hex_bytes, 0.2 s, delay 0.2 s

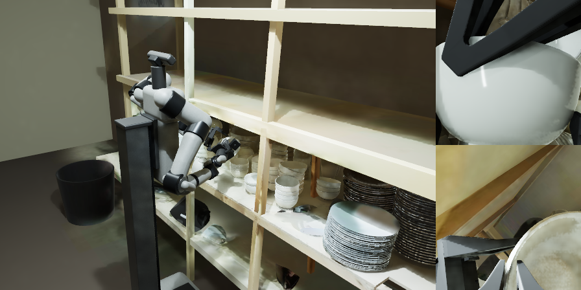R 39 641 1815, 18 -37 91, 73 67 12, 7. L 32 672 1856, 89 34 -30, -42 85 -31, 86. Camera 906, 0 34 94, 100 0 0

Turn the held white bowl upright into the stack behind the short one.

7FD8088027ED7FE7F5FFF800800800800800800000
